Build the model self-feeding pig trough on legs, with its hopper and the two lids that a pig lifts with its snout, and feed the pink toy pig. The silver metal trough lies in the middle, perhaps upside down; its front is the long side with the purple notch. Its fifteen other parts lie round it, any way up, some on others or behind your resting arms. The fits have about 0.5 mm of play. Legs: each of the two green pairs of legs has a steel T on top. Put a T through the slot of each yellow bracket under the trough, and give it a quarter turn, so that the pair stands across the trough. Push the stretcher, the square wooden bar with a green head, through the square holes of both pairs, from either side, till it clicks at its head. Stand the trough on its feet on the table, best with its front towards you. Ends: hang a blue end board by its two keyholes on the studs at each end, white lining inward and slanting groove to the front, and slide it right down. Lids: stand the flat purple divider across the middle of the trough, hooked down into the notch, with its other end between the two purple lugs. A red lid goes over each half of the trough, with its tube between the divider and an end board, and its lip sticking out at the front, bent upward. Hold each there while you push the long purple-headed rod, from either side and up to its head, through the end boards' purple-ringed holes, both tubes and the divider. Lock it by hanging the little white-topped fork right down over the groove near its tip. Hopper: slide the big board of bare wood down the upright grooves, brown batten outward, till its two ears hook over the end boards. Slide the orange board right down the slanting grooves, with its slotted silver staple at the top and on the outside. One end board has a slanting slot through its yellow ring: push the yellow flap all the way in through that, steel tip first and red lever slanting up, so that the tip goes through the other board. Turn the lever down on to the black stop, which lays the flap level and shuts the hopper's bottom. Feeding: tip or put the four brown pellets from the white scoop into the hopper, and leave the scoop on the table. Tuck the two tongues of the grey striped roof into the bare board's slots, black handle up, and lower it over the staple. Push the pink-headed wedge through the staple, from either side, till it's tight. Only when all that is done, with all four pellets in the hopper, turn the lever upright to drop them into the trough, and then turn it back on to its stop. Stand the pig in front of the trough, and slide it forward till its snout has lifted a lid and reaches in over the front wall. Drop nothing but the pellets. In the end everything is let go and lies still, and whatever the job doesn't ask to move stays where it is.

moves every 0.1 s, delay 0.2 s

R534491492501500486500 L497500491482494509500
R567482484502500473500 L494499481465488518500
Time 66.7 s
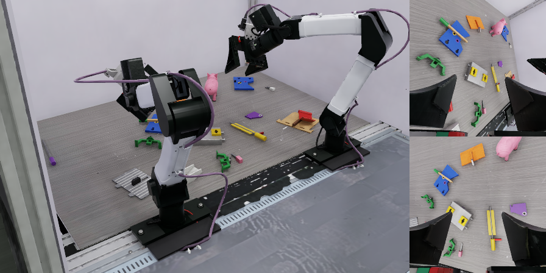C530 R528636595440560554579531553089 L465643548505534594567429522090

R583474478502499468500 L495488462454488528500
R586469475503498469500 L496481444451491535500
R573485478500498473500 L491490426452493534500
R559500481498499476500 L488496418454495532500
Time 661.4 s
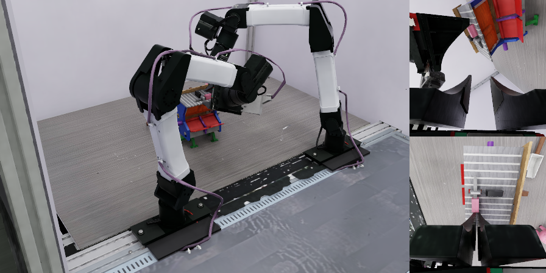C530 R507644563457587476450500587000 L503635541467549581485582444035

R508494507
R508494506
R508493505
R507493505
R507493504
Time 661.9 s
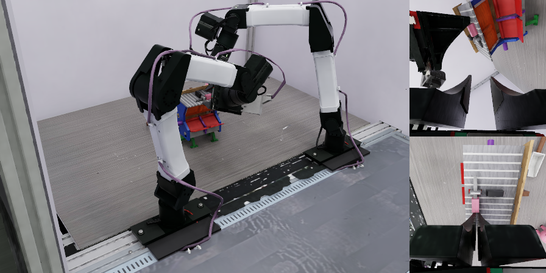C530 R507644564457587476451500587000 L503635541467549581485582444035

R506493503
R504494502
R502494500
R502497499
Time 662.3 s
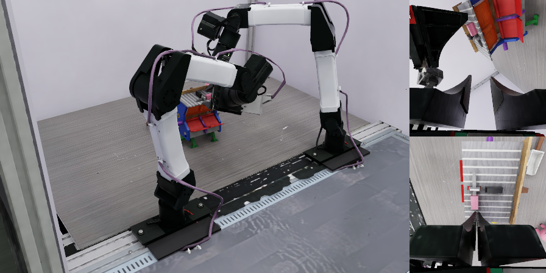C530 R508643565456586476451499587000 L503635541467549581485582444035

hold
hold
hold
hold
hold
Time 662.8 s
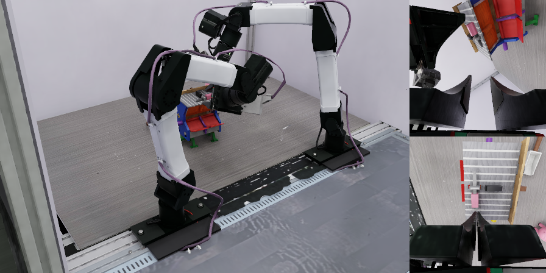C530 R509643565456586476451499587000 L503635541467549581485582444035

hold
R497499499
R494498497501500501500
R491497496
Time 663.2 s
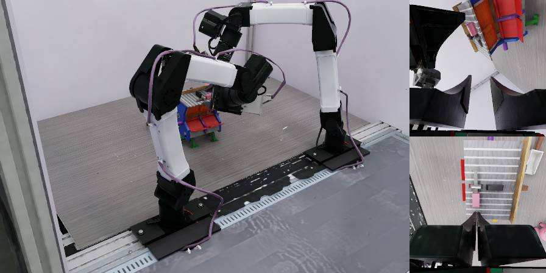C530 R509643565456586476451499587000 L503635541467549581485582444035

R489497495
R487497496
R487499494
R490504494
R494509495
R495510497500501497500
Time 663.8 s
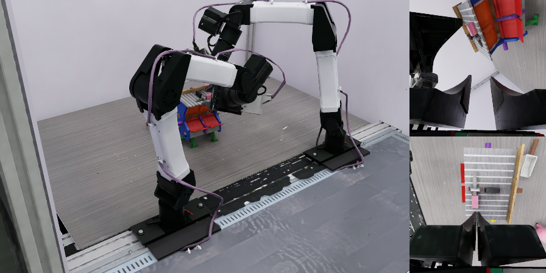C530 R507640564454585476450497587000 L503635541467549581485582444035

R495510498
R495510498
R495510498
R495510498
R495509498
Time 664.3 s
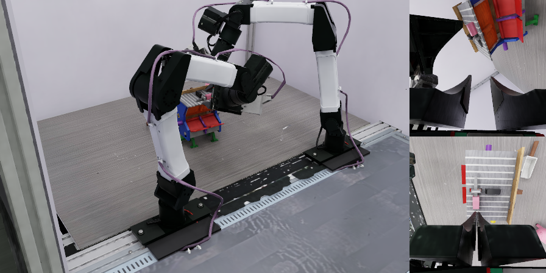C530 R507640564454585476450498587000 L503635541467549581485582444035

R496505500
R497501502
R496500501
R496499501
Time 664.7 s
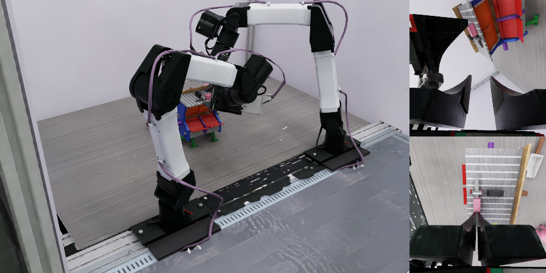C530 R507643563456587476451500587000 L503635541467549581485582444035

R496499500
R497497500
R497497500
R498497500
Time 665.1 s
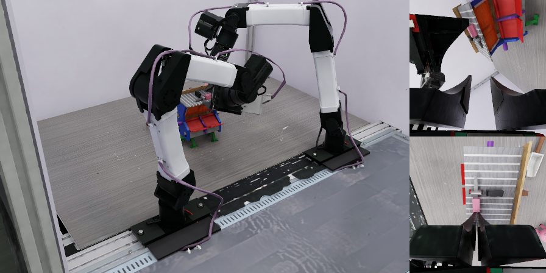C530 R506643563457587476451499587000 L503635541467549581485582444035

R498497500
R498498500
R498498500
R498498500
R499498500
R499498500
R499498500
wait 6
R515500503498499498500 L474492488502495499500
R531502506497499495500 L448484475504490497500
R534486507497499496500 L431480463506487494500
R536471506497499497500 L424482456506485494500
R546464498493496496514 L435491456505487495500
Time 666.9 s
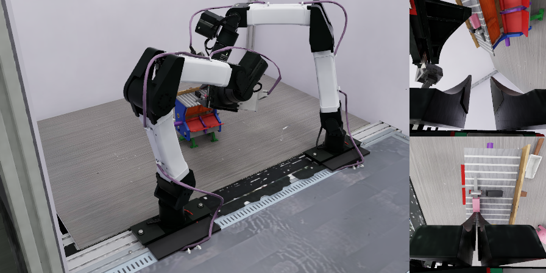C530 R508642564456586476450499587000 L493629537465546581493586449035

R556462490489494496510 L443501457503488497500
R551487505473494493521 L452509461502489498500
R539510523459496490511 L458510464502490498500
R515534544451502494521 L467509470502492499500
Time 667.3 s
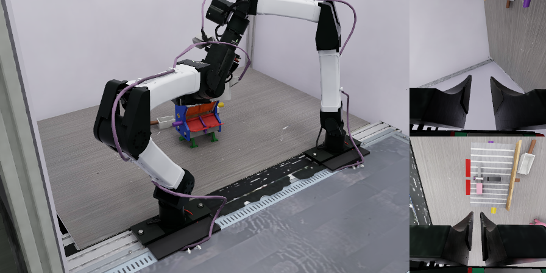C530 R516630565453583469447502585013 L474622524458540582507591459035

R500553549448505498513 L474508475502493499500
R497553536450508503516 L484510485500496501500
R496538527455511508508 L492512493497498502500
R500529513463512506506 L496514498495499503500
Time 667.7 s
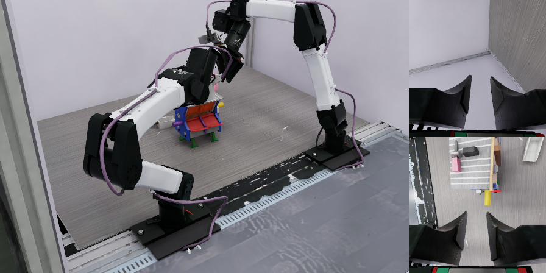C530 R517646588450565443455537581035 L465620516454534582515594469035

R504528504467511502500 L498512499495499503500
R505521486471508496500 L499512499495499503500
R505518473473505491500 L499512499495500503500
R506511473479503491500 L499511499495500503500
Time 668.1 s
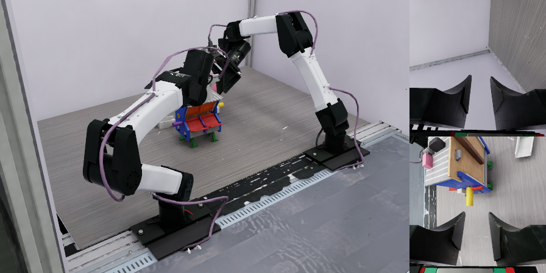C530 R515657594441545433459554573041 L464620515453535581515594469035

R506504480484502492500 L499508499496499502500
R506501484487502493500 L499504500
R507501486487502493500
R508502487488502493500
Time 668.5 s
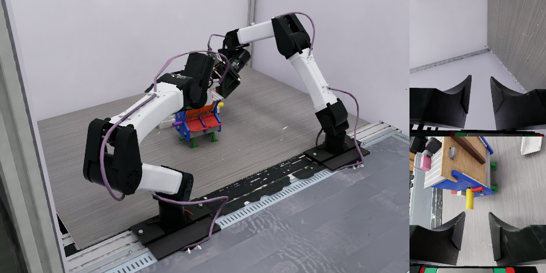C530 R514659591440541431461560569041 L464623515452537580512593464035

R509502487488501493500 L499498499
R509502488489501493500
R508501490491501494500
R506499492493500495500 L500498500
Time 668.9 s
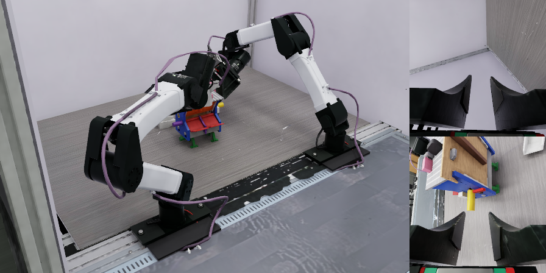C530 R515660590440539430463565567041 L464624515452538579512592463035

R504497495496500497500 L500498500
R502497498 L500498500
R500498501 L500498500
R499498502 L500498500
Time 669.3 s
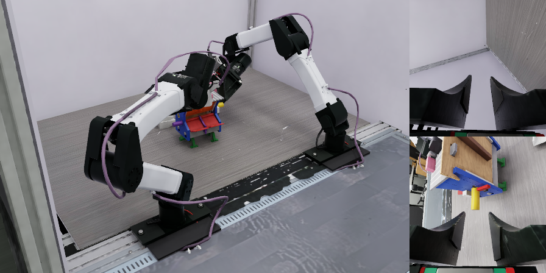C530 R517660588442536427466571562041 L464624515452538579513592464035

R499499502 L500498500
R499499503 L500498500
R498499503 L500498500
R498499503 L500498500
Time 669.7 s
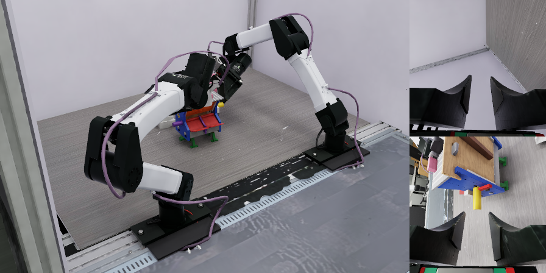C530 R517660587442536427467572562041 L464624515452538579513592464035

R499500502 L500498500
hold
hold
hold
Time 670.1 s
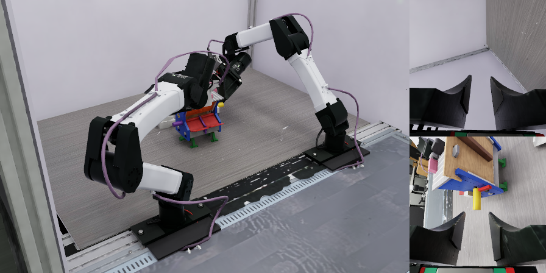C530 R516660588442536427466570562041 L464624515452537579513592464035

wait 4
R499501500503501503500
R498500499504501506500
R495501494504502506500
R491497492503502505500
R487492489503502505500
R485490488502501505500
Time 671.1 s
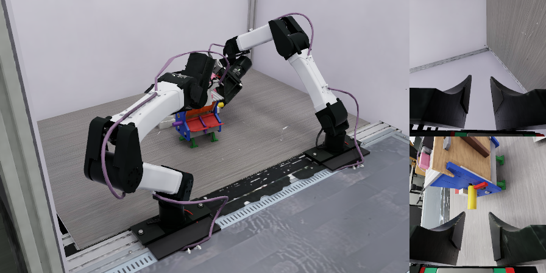C530 R517664587441537428466569563041 L464623515452537579513593465035

R488491488501501504500
R491492491500501502500
R493492492
R494492492499501501500
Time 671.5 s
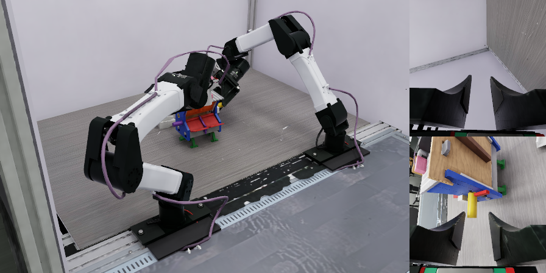C530 R514665584441537428464568564041 L464623515452537579513593465035

R495493490
R495492490499500501500
R496491492
R496489495
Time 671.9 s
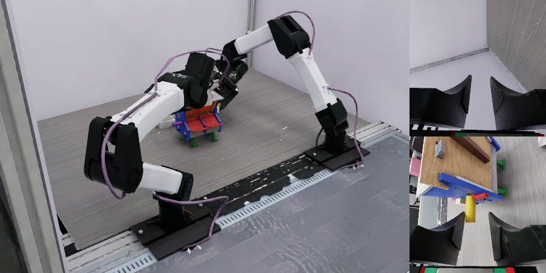C530 R513666582442537428465569563041 L464623515452537579513593465035

R497488496
R498488497
R498488497
R498488497
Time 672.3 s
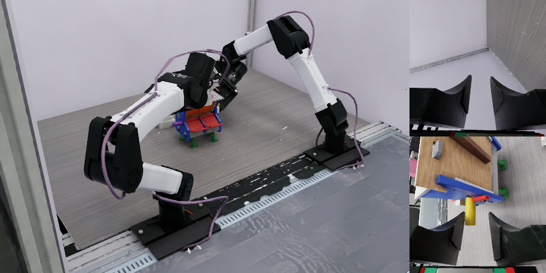C530 R512667582442537428466569563041 L464623515452537579513593464035

R498489497
R498491497
R499496498
hold
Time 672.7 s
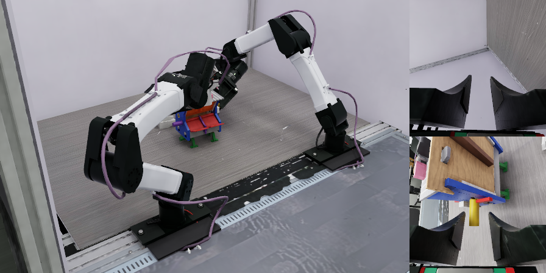C530 R512664581441536428465568564041 L464623515452537579513593464035

R501503500
R500502501
R500502501
R500502501
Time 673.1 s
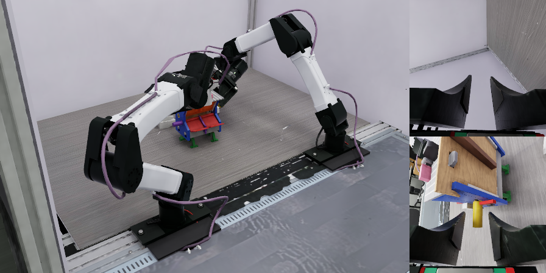C530 R512663581440536428464568564041 L464623515452537579513593464035

R500502501
R500502501
R500502501
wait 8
R500501501499501499460
R500501501499501499460
R500501500500500500472
R500501500500500500485
R500501500500500500485
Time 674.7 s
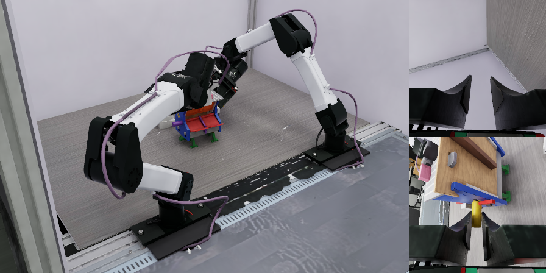C530 R512663581440536428464569564016 L464623515452537579513593464035

R500501500500500500485
hold
hold
hold
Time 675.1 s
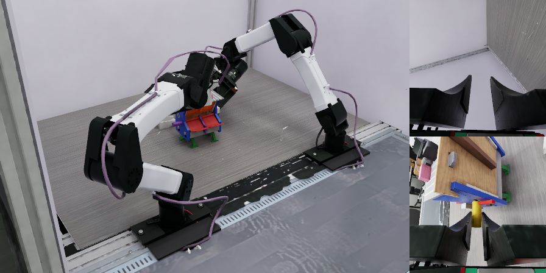C530 R512663581440536428464569563016 L464623515452537579513593464035

hold
hold
hold
hold
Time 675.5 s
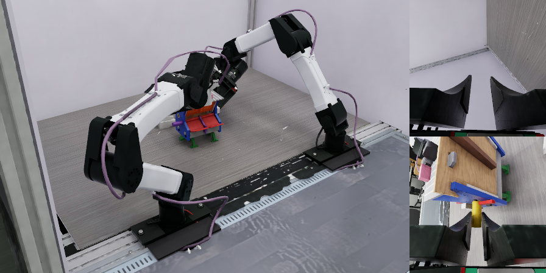C530 R512663581440536428464569563016 L464623515452537579513593464035

hold
R499504504509500504490
R497507508519500508490
R497506508525500512490
R497505510531500513490
R495505510532500513490
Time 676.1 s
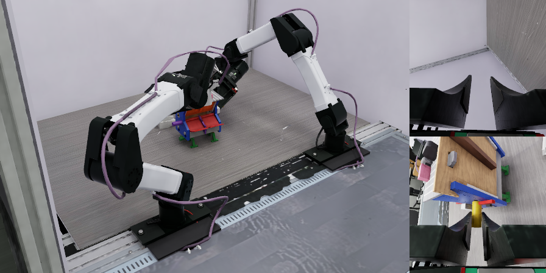C530 R512663580438536431462563567016 L464623515452537579513593464035

R494504511533500513490
R494503511532501513490
R495502511532501513490
R494501511532501513490
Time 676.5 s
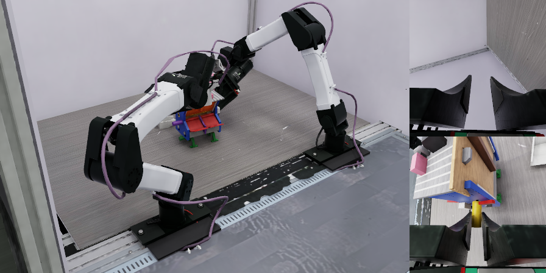C530 R512663581432543440455541580016 L464623515452537579513593464035

R494500512533501514490
R494499512532501513490
R494499512532501514490
R494498512532502514490
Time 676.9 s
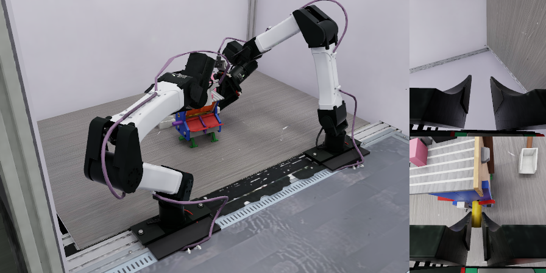C530 R512663581427547451452515586016 L464623515452537579513593464035

R495497512532502514490
R495496512532502514490
R495495512531503514490
R495494512530503514490
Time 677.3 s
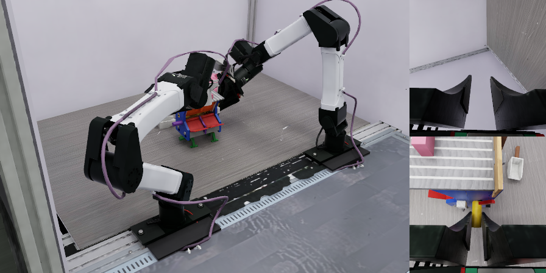C530 R512663581421548462452489587016 L464623515452537579513593464035

R495493512530503514490
R496492512530503514490
R496491511530504514490
R496490511531504515490
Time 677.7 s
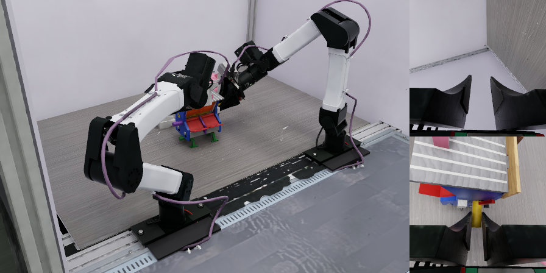C530 R512663581415545473455464582016 L464623515452537579513593464035

R496490511530504515490
R498493506526502513490
R500497500522501511490
R501497500517501508490
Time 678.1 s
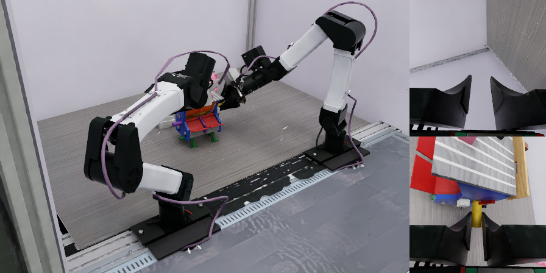C530 R512663581410539483461441571016 L464623515452537579513593464035

R501497500511502505490
R501497500507502502490
R501498500505502501490
R501497500504501501490
